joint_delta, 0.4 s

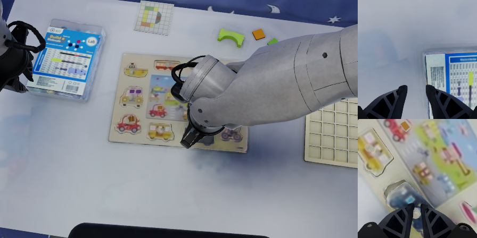R joints 19 -73 -47 -111 127 33 -29, 329 -41 47, 12 6 -99, 83 -55 7, 10. L joints -46 -60 92 -99 129 3 37, 379 333 104, 0 0 -100, 98 -18 0, 24. Camera 81 -4 794, 33 2 -94, 7 -100 0

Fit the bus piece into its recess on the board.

R426523571559630545411490 L500500500500500500500499
